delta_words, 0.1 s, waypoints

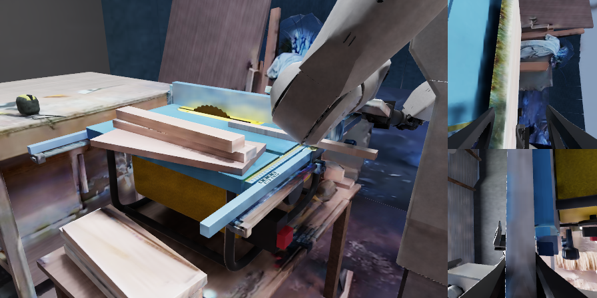R 504 298 1124, -90 -31 -30, -22 93 -30, 26. L 354 194 1030, -7 36 93, 22 -91 36, 58. Camera 617, 0 37 93, 100 0 0

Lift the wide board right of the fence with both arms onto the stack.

R right 2 down 1 near 2 tipnear 1 ccw 1 close 25 L right 5 down 13 near 3 tipaway 0 open 2
